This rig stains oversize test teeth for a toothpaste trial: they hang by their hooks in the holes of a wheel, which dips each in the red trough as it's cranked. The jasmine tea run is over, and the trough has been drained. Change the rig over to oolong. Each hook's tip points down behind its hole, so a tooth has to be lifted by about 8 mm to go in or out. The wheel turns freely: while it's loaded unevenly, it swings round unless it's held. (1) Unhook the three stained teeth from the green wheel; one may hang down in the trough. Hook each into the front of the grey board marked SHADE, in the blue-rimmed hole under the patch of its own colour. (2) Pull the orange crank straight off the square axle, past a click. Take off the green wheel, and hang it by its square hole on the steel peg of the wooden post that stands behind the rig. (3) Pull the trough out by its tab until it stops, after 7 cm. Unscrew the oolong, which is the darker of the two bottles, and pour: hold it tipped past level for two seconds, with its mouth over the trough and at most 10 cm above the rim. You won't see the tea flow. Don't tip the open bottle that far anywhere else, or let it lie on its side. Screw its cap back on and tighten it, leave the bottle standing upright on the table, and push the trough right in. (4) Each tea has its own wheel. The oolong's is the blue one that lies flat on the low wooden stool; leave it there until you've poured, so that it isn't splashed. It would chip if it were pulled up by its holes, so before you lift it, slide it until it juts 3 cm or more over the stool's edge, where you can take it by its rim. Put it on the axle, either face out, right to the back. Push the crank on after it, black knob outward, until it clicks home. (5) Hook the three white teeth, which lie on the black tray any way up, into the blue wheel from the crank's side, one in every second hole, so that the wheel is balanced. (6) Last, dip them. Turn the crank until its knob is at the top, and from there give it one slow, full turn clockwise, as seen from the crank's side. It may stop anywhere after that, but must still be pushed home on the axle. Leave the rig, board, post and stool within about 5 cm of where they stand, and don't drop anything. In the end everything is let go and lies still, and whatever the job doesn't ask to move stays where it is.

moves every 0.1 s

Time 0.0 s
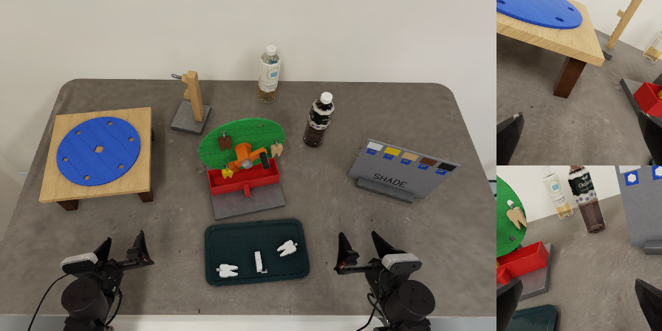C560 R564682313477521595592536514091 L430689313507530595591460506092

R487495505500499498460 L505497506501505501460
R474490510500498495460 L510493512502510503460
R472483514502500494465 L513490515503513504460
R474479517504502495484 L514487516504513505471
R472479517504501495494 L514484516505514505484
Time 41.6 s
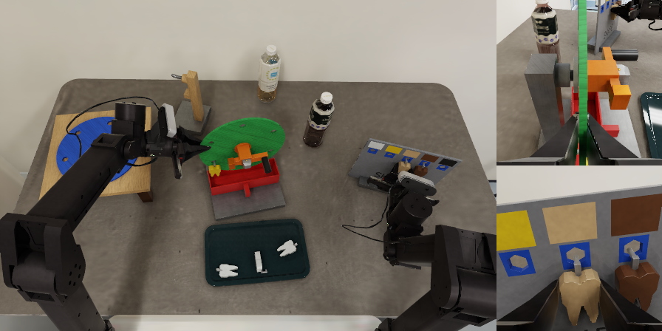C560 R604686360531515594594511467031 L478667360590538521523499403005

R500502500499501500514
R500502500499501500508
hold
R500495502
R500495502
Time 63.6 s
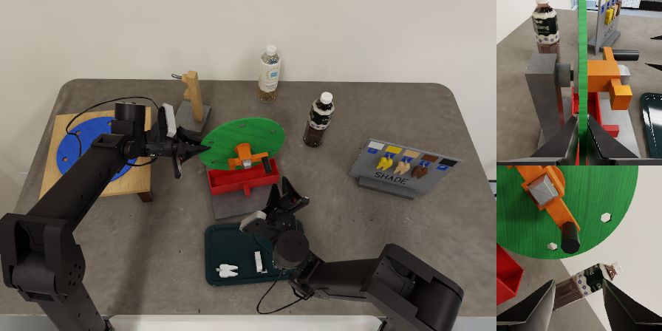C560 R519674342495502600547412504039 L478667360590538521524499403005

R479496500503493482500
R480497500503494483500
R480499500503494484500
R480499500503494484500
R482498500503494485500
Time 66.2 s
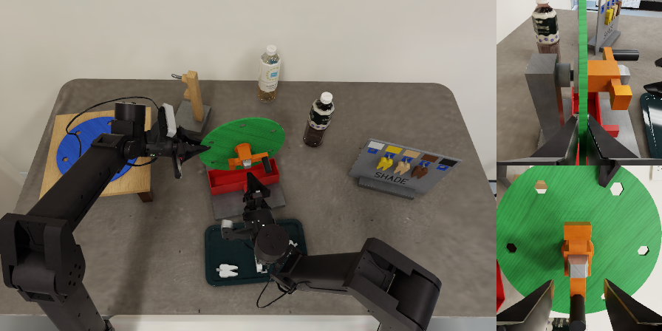C560 R502672345477501597499400500042 L478667360590538521524499403005

R496501523
R497502519
R497501517
R498501516
R499501511
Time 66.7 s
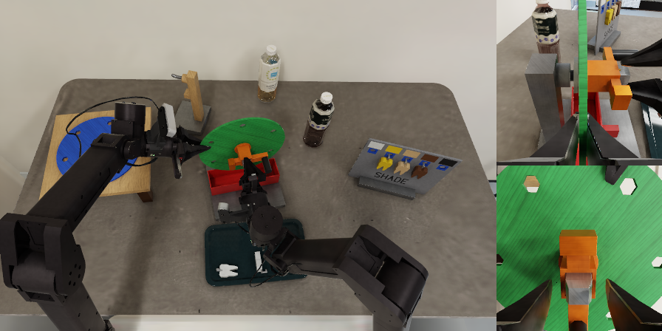C560 R500672354478501598499400501044 L478667360590538521524499403005

R499501509
R499501508
R499501509
R500501509
R500501509
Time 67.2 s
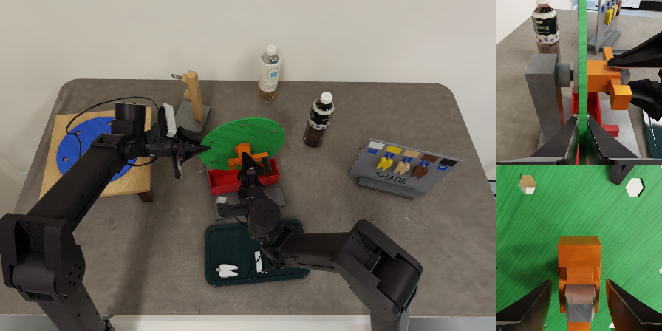C560 R499672357478501598499400501044 L478667360590538521524499403005

R500501508
R500501505
R501501502
R501501501
R501500501
R502500501
R502501501
R501500501
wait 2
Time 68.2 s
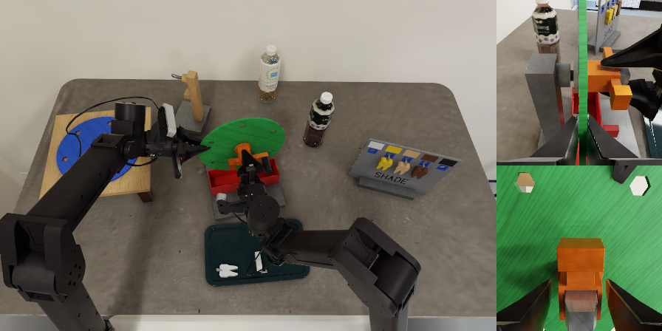C560 R499673359478501598498400501044 L478667360590538521524499403005

R501500501500500500474
R501500501500500500474
R500500500500500500486
R500500500500500500490
R500500500500500500490
R500500500500500500490
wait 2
R500500495
R500500490
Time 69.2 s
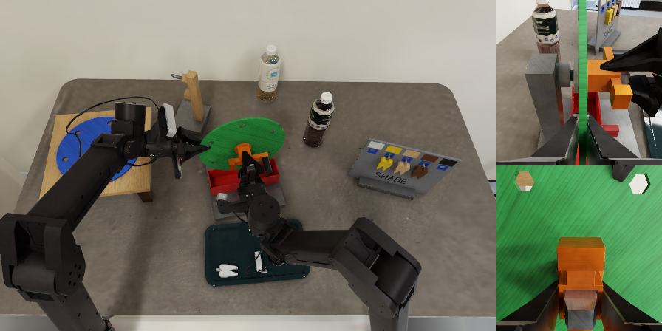C560 R499673359478501598498400501029 L478667360590538521524499403005

R502500482
R503501476
R504501475
R503500477
R503500481
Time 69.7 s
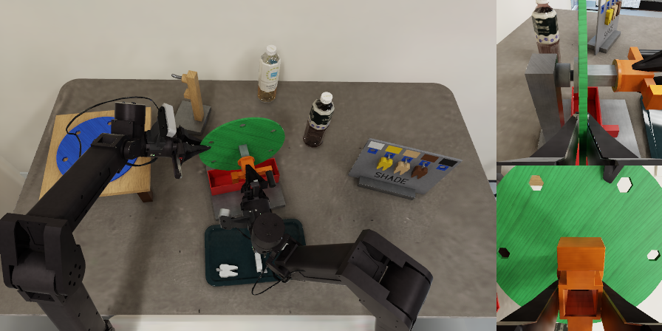C560 R501672349479501598499400501029 L478667360590538521524499403005

R501500488
R500500490
R500499489
R501498490
R502497491
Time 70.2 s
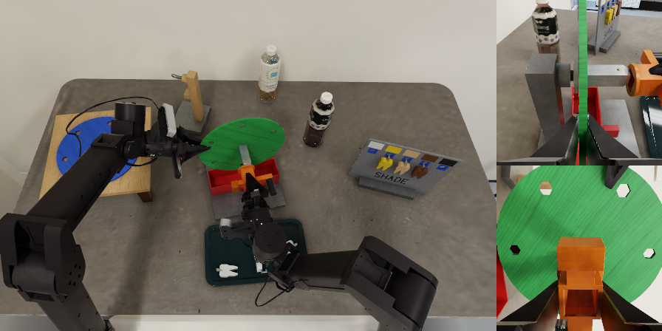C560 R501673344477502597498400502029 L478667360590538521524499403005

R503497492
R503496492
R503496492
R503496495
R502496498
